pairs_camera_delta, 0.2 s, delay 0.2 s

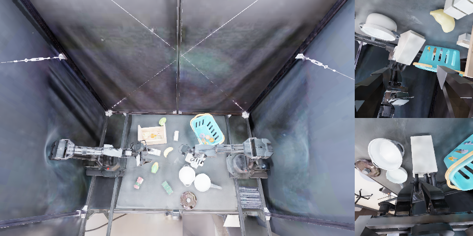R 151 285 1089, 15 48 86, 43 -82 38, 11. L -167 254 1098, 88 16 44, -18 -76 63, 64. Camera 1258, 1 -44 -90

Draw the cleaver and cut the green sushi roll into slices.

R: position x=+22 y=-10 z=-51 rotation rx=+0.0 ry=-1.4 rz=+0.4 grip=-11 | L: position x=+25 y=+13 z=-12 rotation rx=+5.4 ry=+4.5 rz=+7.2
